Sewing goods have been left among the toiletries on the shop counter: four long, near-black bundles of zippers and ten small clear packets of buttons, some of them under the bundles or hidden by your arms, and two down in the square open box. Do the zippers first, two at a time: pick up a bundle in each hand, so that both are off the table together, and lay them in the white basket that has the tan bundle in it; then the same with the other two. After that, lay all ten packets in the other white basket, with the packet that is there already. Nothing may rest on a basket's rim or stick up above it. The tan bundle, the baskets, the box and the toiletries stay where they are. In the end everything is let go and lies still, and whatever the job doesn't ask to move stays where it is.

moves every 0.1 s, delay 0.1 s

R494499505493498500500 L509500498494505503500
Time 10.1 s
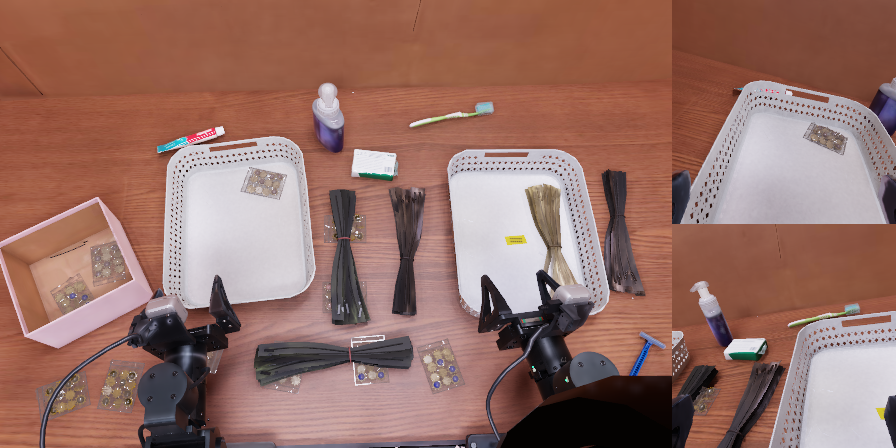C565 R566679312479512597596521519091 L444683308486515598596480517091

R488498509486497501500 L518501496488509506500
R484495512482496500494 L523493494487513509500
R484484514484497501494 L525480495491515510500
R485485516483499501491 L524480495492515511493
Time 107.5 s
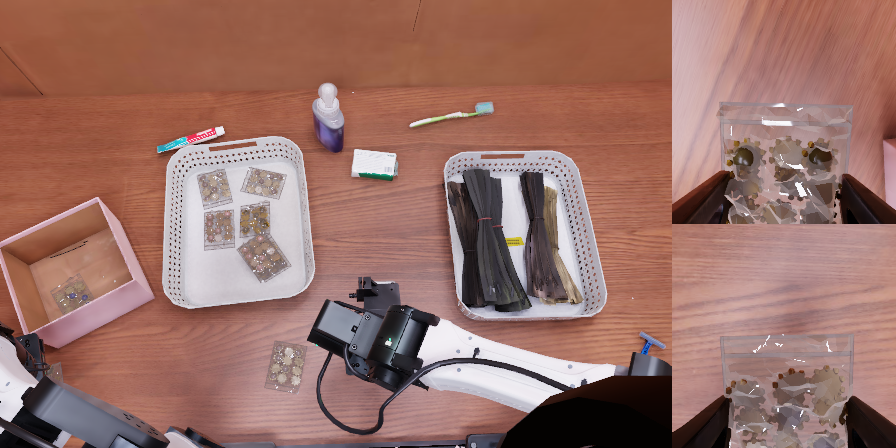C565 R515701290499597525600500507052 L385701272479597488462503592052

hold
hold
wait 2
R492502511500498500490 L503487504500507499490
R484505522500496500490 L506473509500514498490
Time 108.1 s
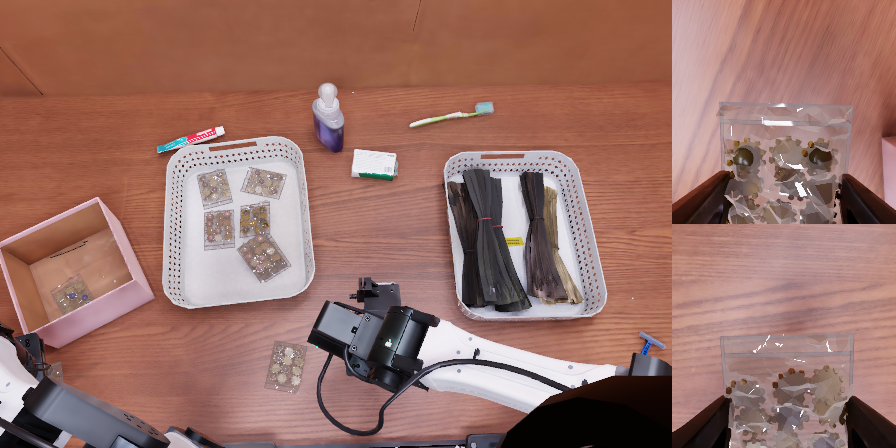C565 R515701290499597525600500507052 L385700272480597488463504593052

R485507522500495499490 L502472511501514500490
R485511525499494498490 L504472519502517501490
R482509527499492499490 L513476525501520500490
R476506533500491500490 L519481533501522500490
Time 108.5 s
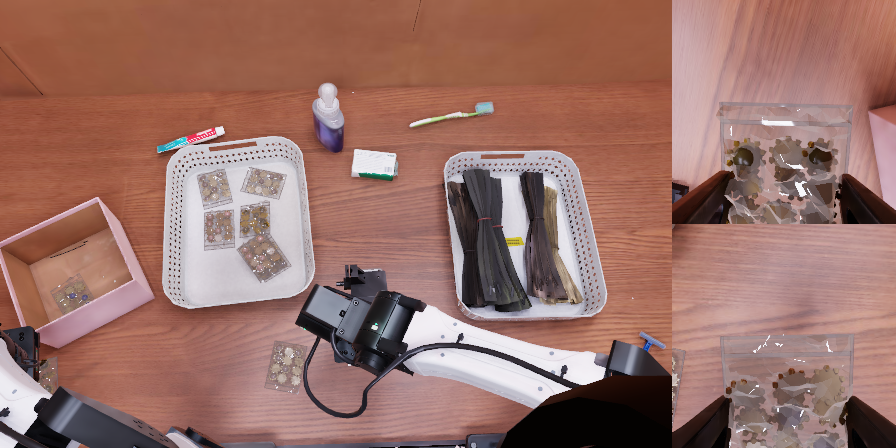C565 R510700296497596527600501510052 L388692274480598491475504597052

R477507532500490500490 L521485536502522501490
R478508530500490500490 L523494537502521500490
R479508529499490500490 L524500536502521499490
R479509528499491500490 L525504536501520499490
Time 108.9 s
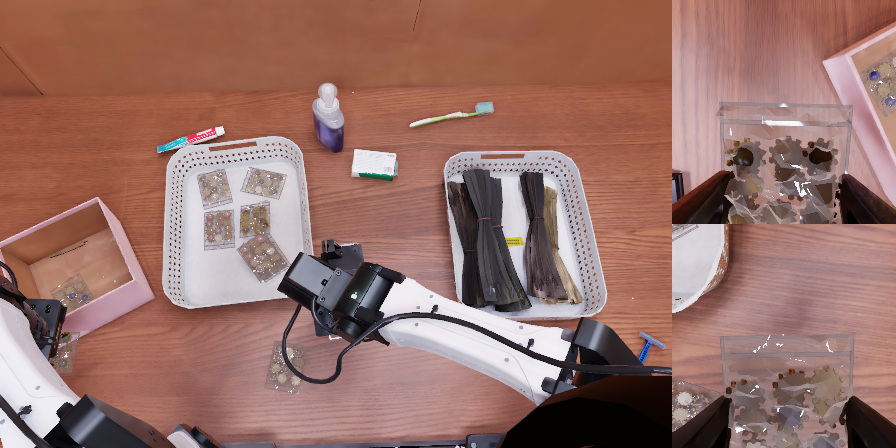C565 R502699306493595529599502517052 L395687285479598497499503600052

R479509528500491500490 L525506537501520499490
R480510526500491500490 L524507539501520498490
R481510526499491500490 L524508539501520498490
R482510526499492500490 L524509540500520498490
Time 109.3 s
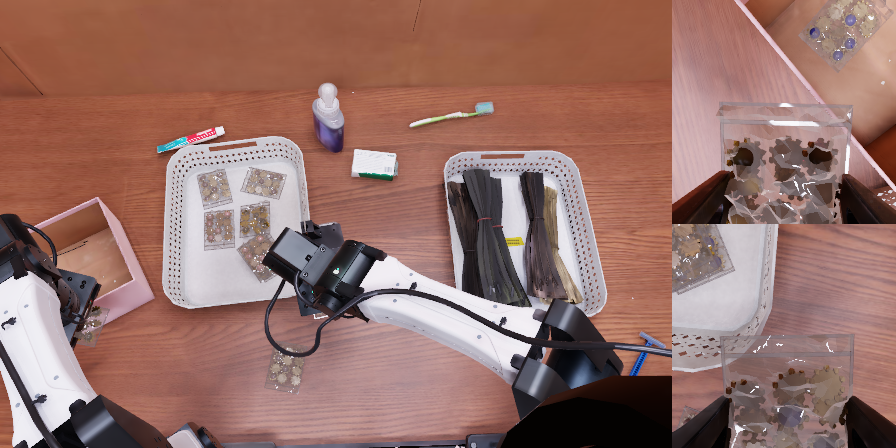C565 R495698314490594531597502524052 L403687296479598503521501598052

R483511525499492500490 L525508540500521498490
R485511523499492499490 L525508540500521498490
R486512522499493499490 L525508539500521498490
R487513521499493499490 L526508539500520498490
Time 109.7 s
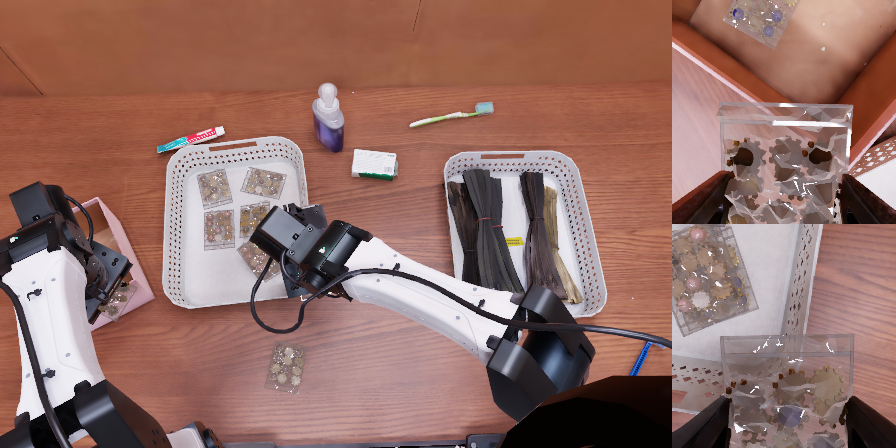C565 R489698321487593533596503529052 L411688308482598509542500591052

R489514519498493499490 L527508539500521499490
R491514518498494498490 L527509539500521499490
R491514517498494498490 L527509539500521499490
R493515516497494498490 L527510539499521499490
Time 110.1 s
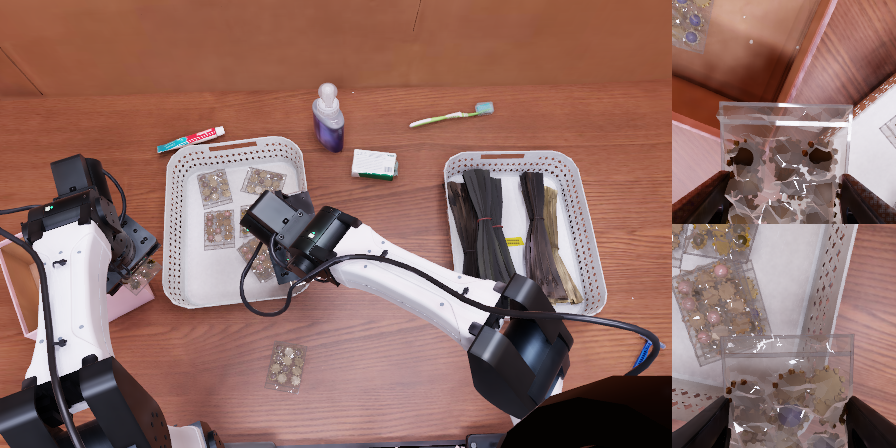C565 R484697327485592535594503534052 L419689319485598514561498579052

R494516515497495498490 L528509539499521499490
R494515514497495498490 L529510539499521499490
R493513513498495498490 L529510538499521499490
R493510511498495499490 L529512538499522500490
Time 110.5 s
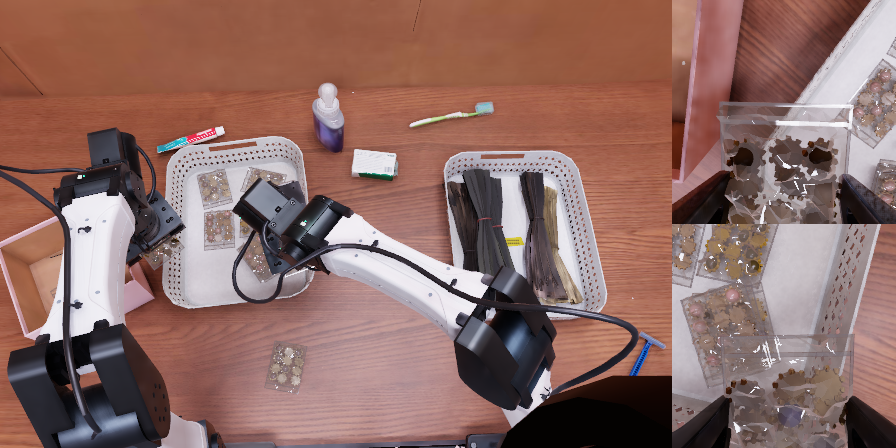C565 R481696331483592536593502537052 L426690330488598517576498565052

R493508510499496500490 L529514538499522500490
R495508509499496500490 L528520536499522500490
R496509508498497499490 L528525534499522500490
R498512506498497499490 L525535526497522500490
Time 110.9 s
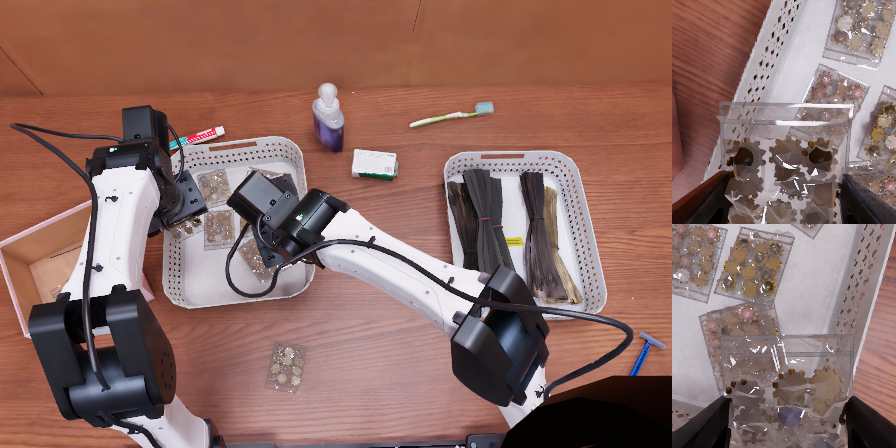C565 R478694333481591537592503540052 L434692342491598520588498547052

R501516505497498498490 L523543519496522500490
R502517504497498498490 L517548511496522501490
R502517504497498498490 L514552504496522502490
R502517504497498498490 L511558495494519501490
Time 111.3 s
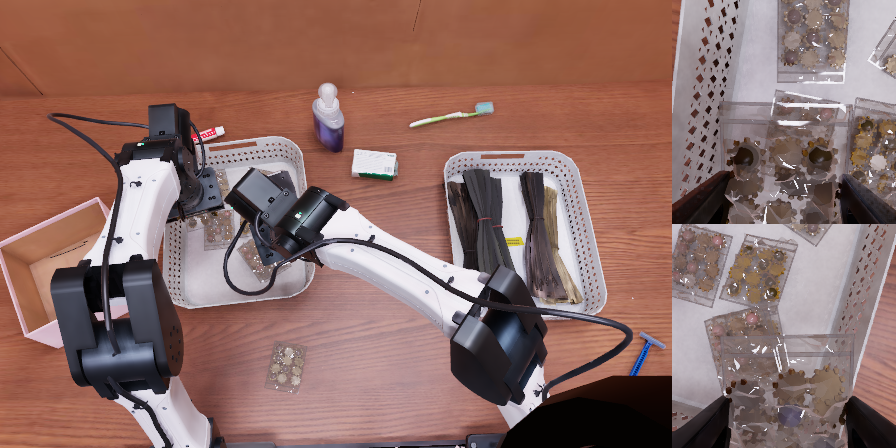C565 R477693334480590538591503540052 L438701350494597524596499528052

R502517504497499498490 L510562491493516501490
R501516503497499498490 L509558489493511500490
R501511502 L508553488493507499490
R499504501 L508542488494504499490
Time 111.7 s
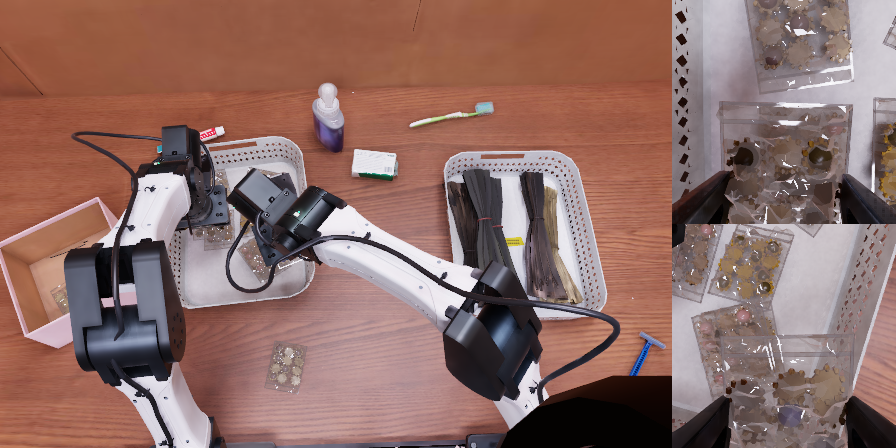C565 R478697334482592535591502541052 L439714350495597524599501515052

L508535489494503499490
L507527489494502499518
L507523490495502499518
L508515493496502499515
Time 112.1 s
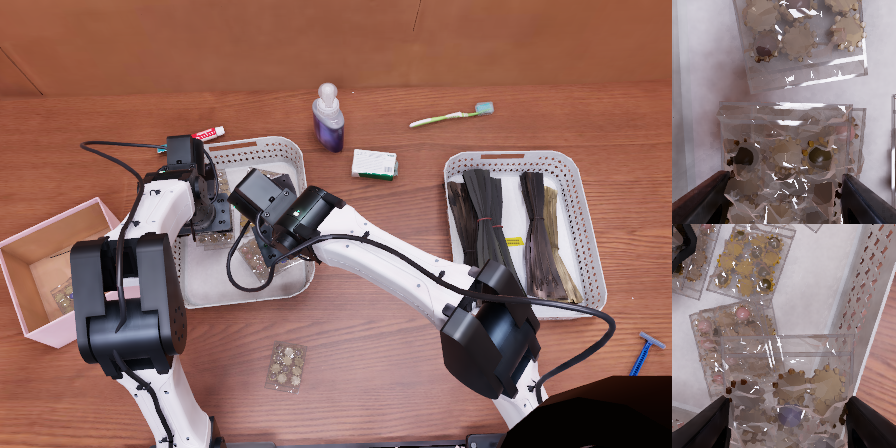C565 R478697334482592535591502542052 L439719350495597523599502513060

L508507495497502498500
L507492497497502499500
L506480499498501499500
L505471507
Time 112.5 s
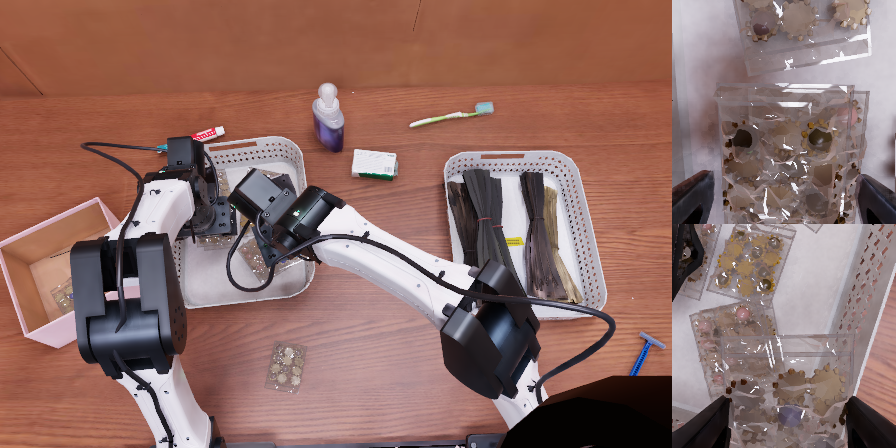C565 R478697334482592535591502542052 L440719347496598519599502513068

L502468509504498500500
L501470507504496500500
L500475504503494500500
L499480503502494501500
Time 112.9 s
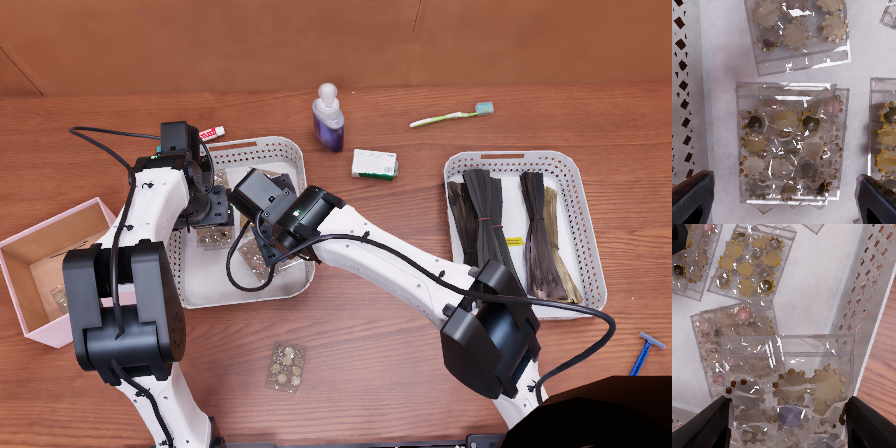C565 R478697334482592535591502542052 L439710348496598519599501514068

L499483503502494501500
L499486504502495501500
L498487503502494501500
L497487503502492501500
